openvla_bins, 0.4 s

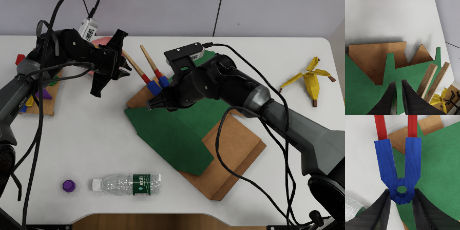R -5 -35 739, -35 16 92, 87 -31 38, 26. L -120 -115 788, 41 7 91, 43 -90 -12, 8. Camera 856, 1 -39 -92

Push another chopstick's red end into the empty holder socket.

133 138 110 100 104 171 0 131 130 109 135 130 123 148
